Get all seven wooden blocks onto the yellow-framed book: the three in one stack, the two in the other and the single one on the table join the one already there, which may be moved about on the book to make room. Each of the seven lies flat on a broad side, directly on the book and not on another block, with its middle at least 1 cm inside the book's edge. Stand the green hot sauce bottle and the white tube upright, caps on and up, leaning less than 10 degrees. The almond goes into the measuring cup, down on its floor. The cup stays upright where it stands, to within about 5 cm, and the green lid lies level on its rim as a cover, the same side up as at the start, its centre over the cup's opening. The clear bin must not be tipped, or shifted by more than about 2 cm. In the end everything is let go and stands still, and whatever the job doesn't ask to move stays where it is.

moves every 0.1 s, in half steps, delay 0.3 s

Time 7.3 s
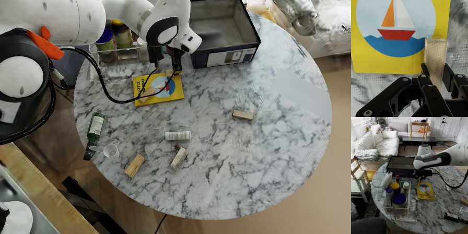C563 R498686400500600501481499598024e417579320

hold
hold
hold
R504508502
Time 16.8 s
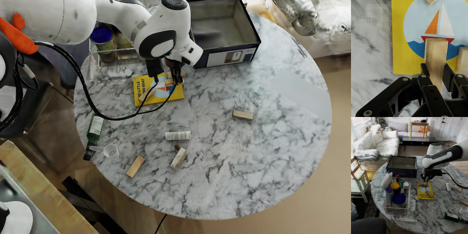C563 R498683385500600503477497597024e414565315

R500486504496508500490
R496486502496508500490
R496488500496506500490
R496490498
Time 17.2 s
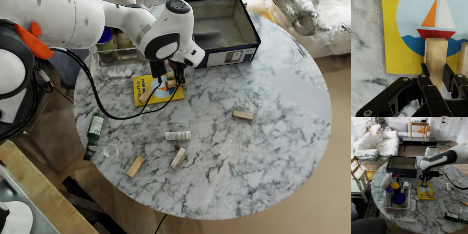C563 R500688387500600502478498597024e416571317

R498494496
R500496496
R500498496
R500498496
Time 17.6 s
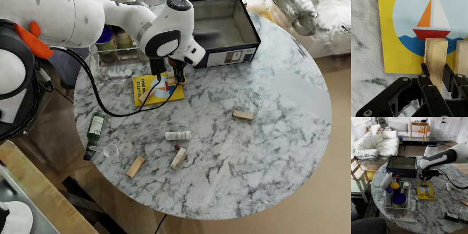C563 R500686388499600502480498598024e416571317

hold
hold
hold
hold
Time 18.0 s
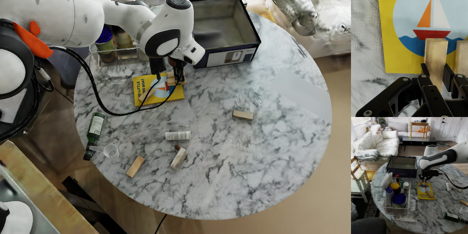C563 R500686388500600501481499598024e416571317

hold
hold
hold
R500510498
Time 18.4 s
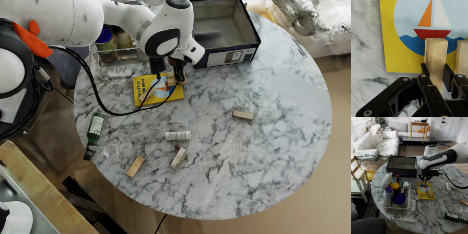C563 R500686388500600500481500598024e416571318

R504520498
R504528498
R504534500
R506530502
R508522505
R511512509
R511508511
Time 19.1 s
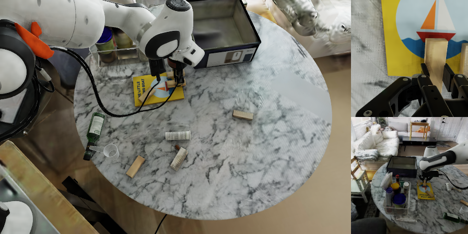C563 R500688387500600499481500598024e416572318

R511506511506500498514
R511508511506500498510
R511484511504500498510
R507460510
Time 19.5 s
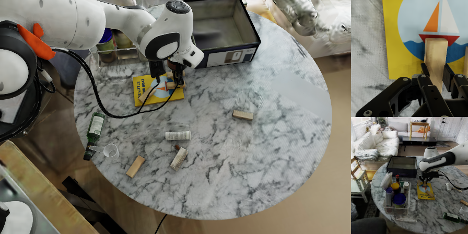C563 R499690386499600499481501598024e416573318

R498436494504498500500
R488420475502496502500
R465418424500486504516
R441424380498476504516
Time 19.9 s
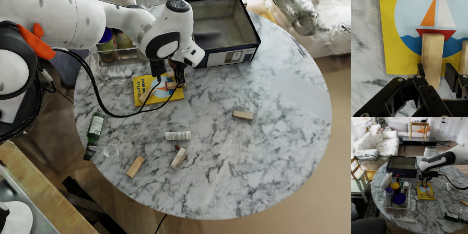C563 R501688388501600500480500598034e416572318

R421438343498464504512
R405448324498456504500
R393460313500448504500
R386466312500442504500
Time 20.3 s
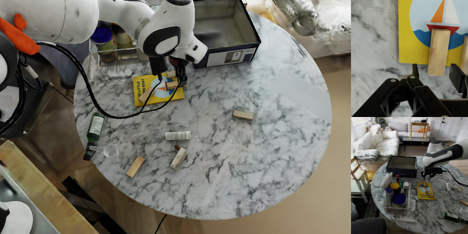C563 R502680383502600501477499597047e414565315

R386472312502440504500
R389476313502438504500
R393480317504438502500
R395482321504438502500
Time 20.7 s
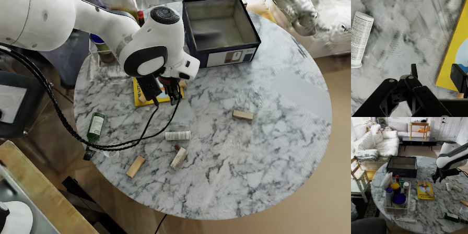C563 R492675357501600499453501588049e408546301

R397486325506442502500
R400488329506446502500
R407492348506456500500
R416496366506464500500
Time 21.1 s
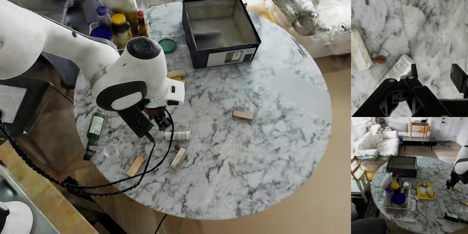C563 R481675331500600498430501572049e402535286

R431496403506472500500
R445498432506480500500
R463494462506486498500
R477492482506490498500
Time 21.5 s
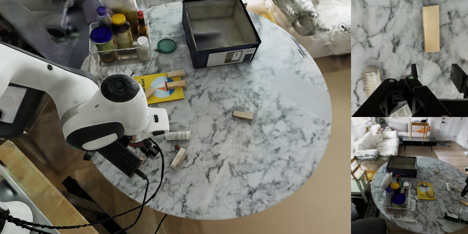C563 R471676308499600498418500557049e398529274

R483490491506492498500
R490488495506494498500
R490488495504494498500
R490488495504494500500
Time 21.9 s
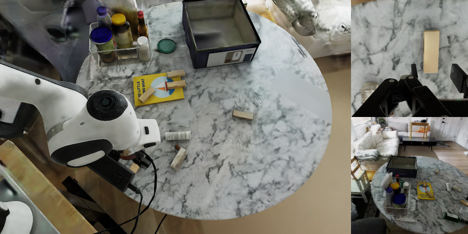C563 R467677302499600499415500553049e395527269

R490490495504496500500
R494492494
R496494496
hold
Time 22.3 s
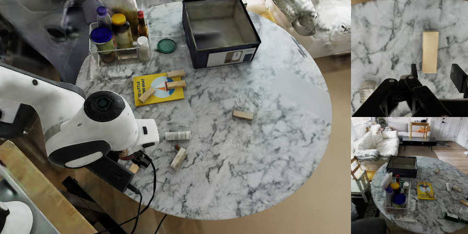C563 R466676302499600499414499551049e395527268

hold
R502504502
R504504502
R504504502
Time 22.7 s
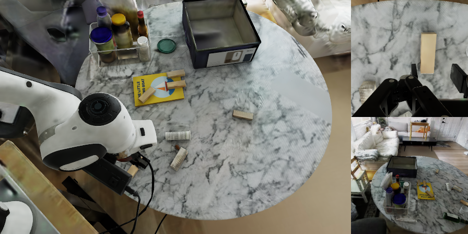C563 R465675302499600501414499550049e393526266

R504504502
R504504502
R504504502
R504504502
R504504502
R504504502
R504502502
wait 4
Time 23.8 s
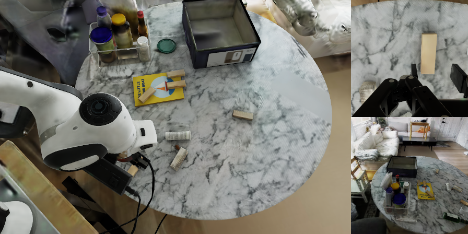C563 R465675302499600501414499550049e393526266

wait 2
R498528504
R498558506
R498580504
R500594500
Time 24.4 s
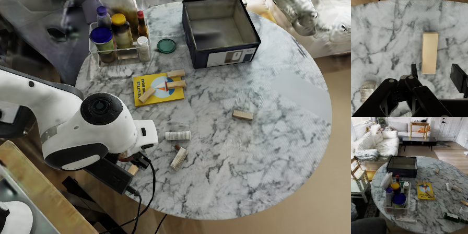C563 R466676302499600501414499551049e394526267

R502586498
R508572495
R512546495
R512524495
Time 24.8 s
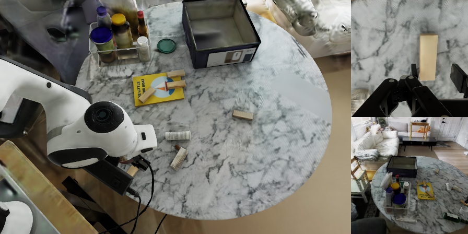C563 R464685303499600502414498551049e399529275

R510508495
R508498497
R506496498502498500460
R504496498502498500460
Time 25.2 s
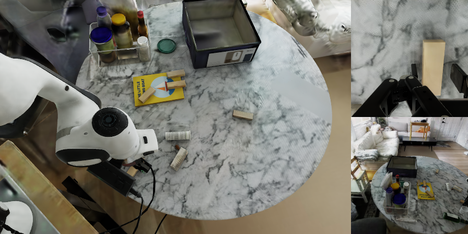C563 R465693303499600500414499551049e405534282

R502498498502498500460
R500498498500500500464
R498498500500500500473
R498498500500500500475
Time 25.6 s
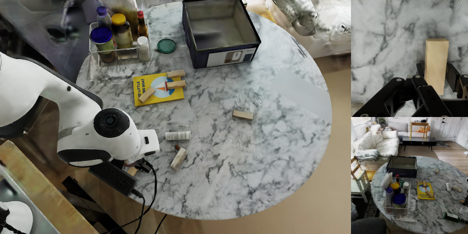C563 R465693303499600500413499550031e405534282

R498474502500496500475
R498452504500494500475
R509432535500486500490
R511420569500482502490
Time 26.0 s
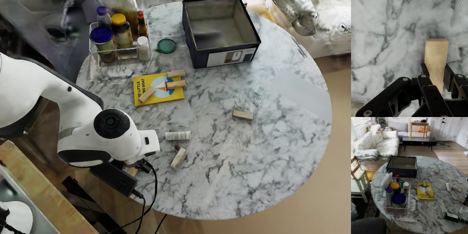C563 R466693302499600501413499550025e405534282

R518424617500470502490
R528434648500462504490
R538454666498454504490
R544472671496448502490
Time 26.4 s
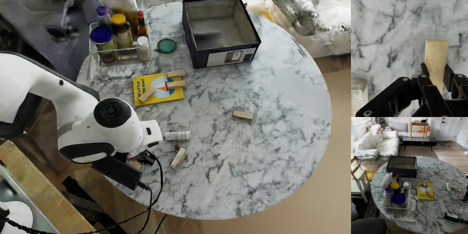C563 R468687306500600501410500543025e402532279

R552494669492444503490
R556512668490444503490
R560528668490446503490
R564540668490448501490
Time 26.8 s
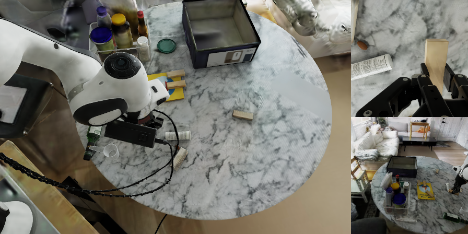C563 R473675333500600505402500519025e400532282

R559552650490458501490
R553562631490468501490
R540568585490480503490
R530570550490488503490
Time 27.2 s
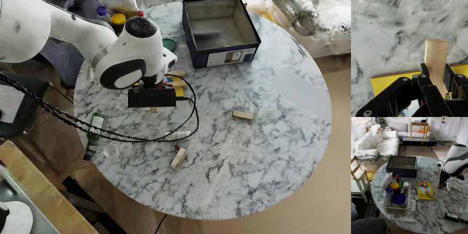C563 R480675359500600504400500493025e406540294

R520554521492492503490
R510534505492496501490
R506518500494496500490
R502508500494498500490
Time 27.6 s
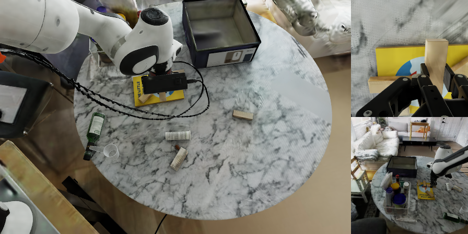C563 R485682373499600503402500482025e412550303

R500506498
R500508496494498502490
R498510496
R500508498
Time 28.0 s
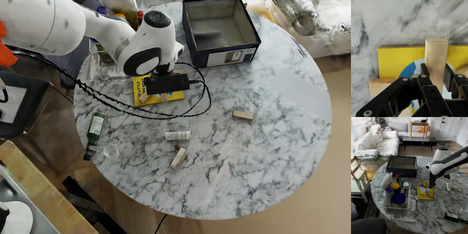C563 R486685374500600502402500481025e414553305

R500506498
hold
hold
hold
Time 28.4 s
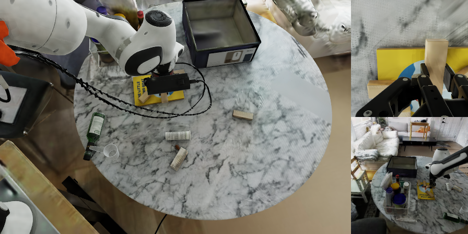C563 R486685373499600500402499480025e414554306

hold
R496506506
R495512510
R495522510
R499528508
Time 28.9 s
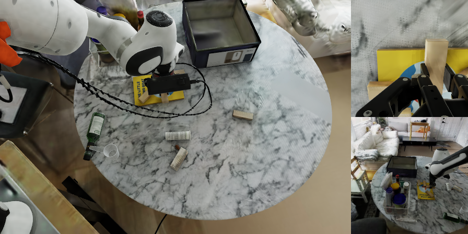C563 R486686373498600500402498480025e414554306

R502524504
R504516504
R504508506
R504502506
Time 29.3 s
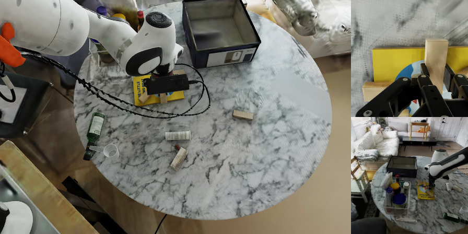C563 R485688374498600499402497480025e415555307

R504500506502500496514
R504502504502500496509
R502502504502500498509
hold
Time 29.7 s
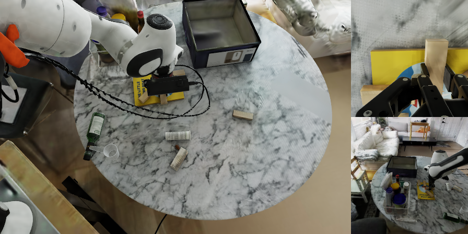C563 R485689374497600499402497480025e415556307

hold
hold
hold
hold
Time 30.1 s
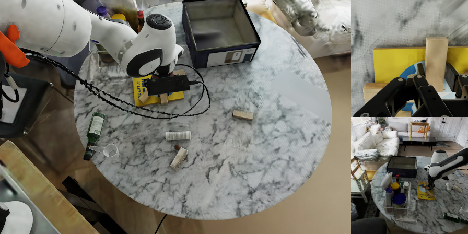C563 R486689375498600500402498480033e415557307

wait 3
R498474498
R498448498
R503422480500504500500
R503402460500508500500
R507404405498520502516
R510412359496530504516
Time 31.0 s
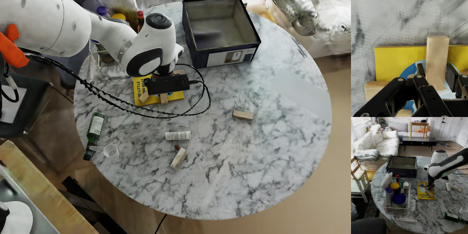C563 R486688375499600501402499481033e415556307

R512432323496542504513
R510448305496552506500
R508462303498558506500
R507472309500562504500
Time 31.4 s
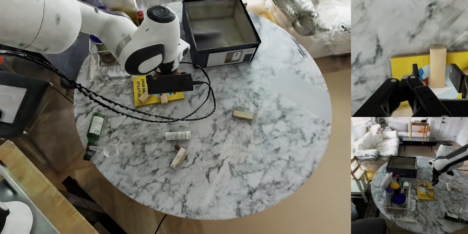C563 R491677365501600501400501491048e412548300

R507482317504560502500
R508488325504558502500
R505496345506548502500
R504500363506540502500
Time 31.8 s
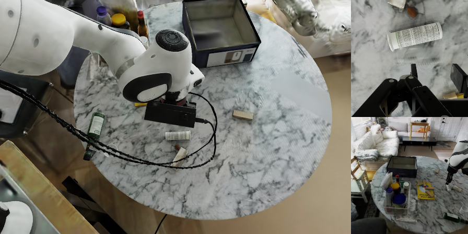C563 R497673336500600498402500520050e411540290

R499504402506528500500
R497504432504520500500
R494500466504510500500
R491494491504506500500
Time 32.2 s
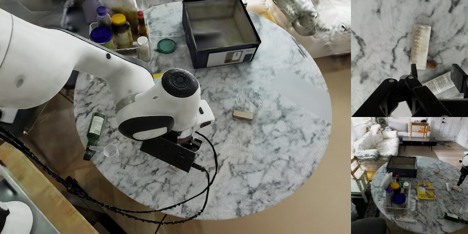C563 R500674313499600499409500541050e411537283

R492490501
R492488503
R492488503
R492488503
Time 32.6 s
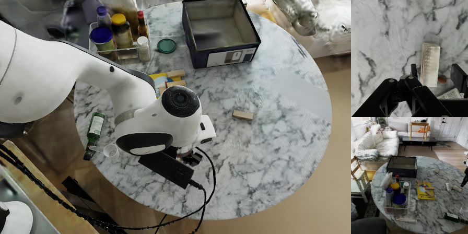C563 R501676304499600498412500548050e412537281

R492488503
R494490502
R496494500
hold
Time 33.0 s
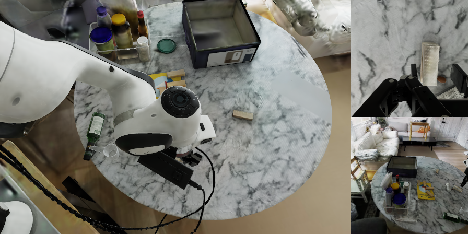C563 R501675305499600499413500549050e411537281

hold
hold
hold
hold
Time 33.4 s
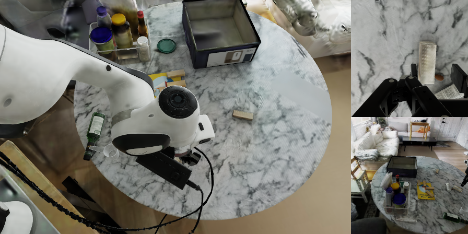C563 R500674305500600501413499550050e410536280

R504526500
R504550500500496500500
R506568498
R508580499
R510576499
R512570499
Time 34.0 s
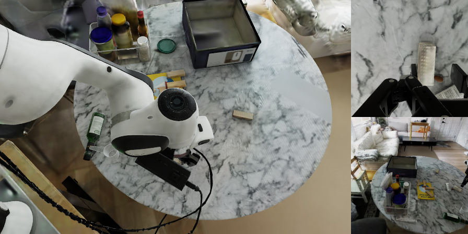C563 R499676305500600501413499549050e411536281

R514548501
R516530503
R516516505
R517510507
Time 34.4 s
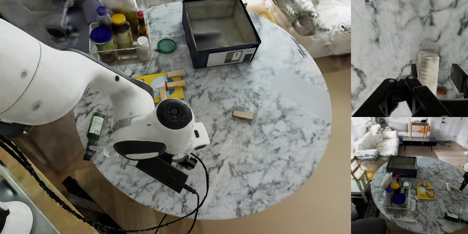C563 R498685304500600500413499549050e415540284

R514508505502498502460
R510508501500500502460
R504508500500500502460
R498506500500500502464
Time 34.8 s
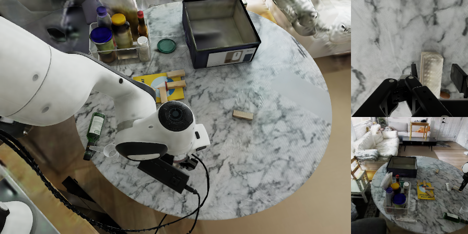C563 R499687305500600500412500548050e417541285

R494502500500500502473
R494502500500500502475
R494502500498500502475
R494502500498500502475
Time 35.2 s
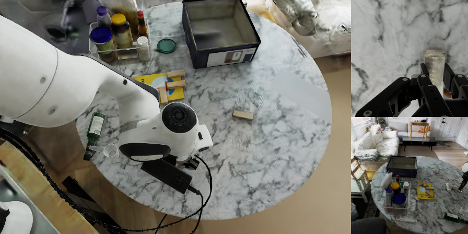C563 R501688305500600501412499548025e418543285

R494502500
R494502500
R494502500
R494502500
R496502500
R496502498
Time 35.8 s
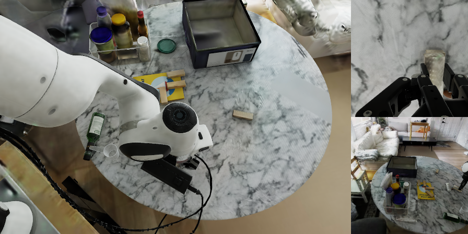C563 R501688305499600501412499548025e418543285

R496502498
R496502498
R496480500500504500490
R496458500500506500490
R496442530500514500490
R498426558500520498490
R499422606500532496490
R498428640500540496490
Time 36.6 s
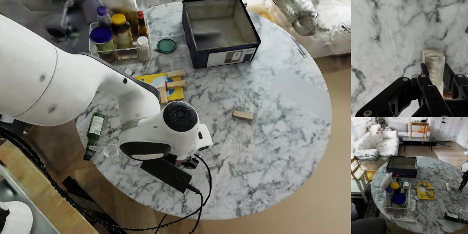C563 R500688305498600501412498548025e418542285

R499444660500548496490
R502458668500554496490
R510476666498556496490
R518490663498558496490
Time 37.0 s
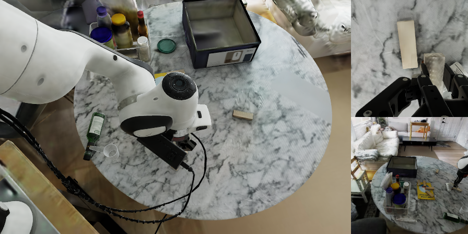C563 R498680322498600501421498561025e413541289

R521506661496554496490
R525516661498552496490
R526528645498542496490
R527536628500534496490
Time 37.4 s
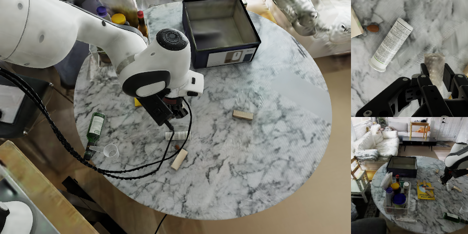C563 R495676348498600502439497579025e410545298

R528540584500524496490
R530542550502516498490
R528524524502512498490
R525506510502508498490
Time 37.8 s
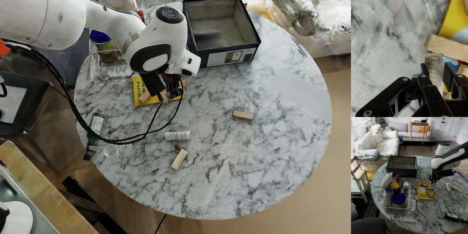C563 R494681369499600500455499589025e411555309

R523490508504508498490
R518486505504506498490
R516486503504506500490
R516486503504506500490
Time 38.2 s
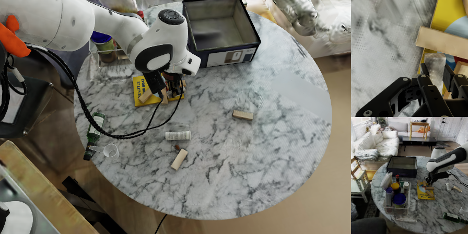C563 R496687373499600499458501591025e413561313

R514488501504506500490
R508492501
R502496502
R496498502
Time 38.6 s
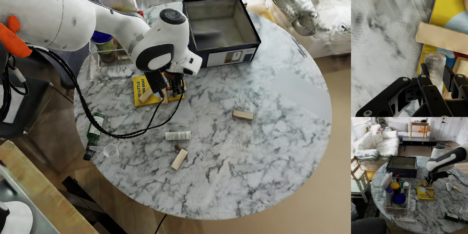C563 R497686374500600500459500591025e413561313

R494498502
R496500500
hold
hold
hold
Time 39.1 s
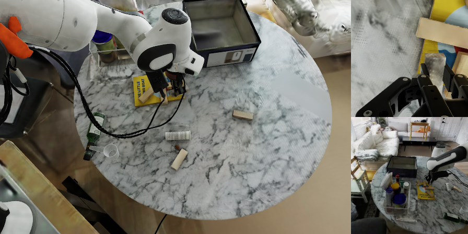C563 R498685374500600501461499592025e414561313

hold
R500508500
R500518500
R502526500
R502532498
R506528500
R508522501
R510514503
